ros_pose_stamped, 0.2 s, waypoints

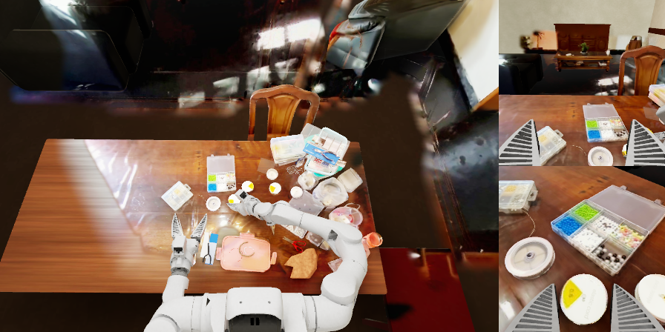R 502 84 27, 44 47 -76, 73 -68 0, 72. L 345 256 278, 94 -1 -35, -1 -100 1, 119. Camera 50 21 1415, 42 -1 -91, 0 -100 1
right_pose: {position: {x: 0.5023, y: 0.0840, z: 0.0274}, orientation: {x: -0.862, y: -0.374, z: -0.314, w: 0.138}}
right_gripper: {position: 0.0720}
left_pose: {position: {x: 0.3445, y: 0.2564, z: 0.2781}, orientation: {x: 0.823, y: -0.001, z: 0.568, w: 0.008}}
left_gripper: {position: 0.1187}

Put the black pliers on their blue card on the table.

right_pose: {position: {x: 0.4993, y: 0.0836, z: 0.0620}, orientation: {x: -0.863, y: -0.375, z: -0.310, w: 0.136}}
right_gripper: {position: 0.0734}
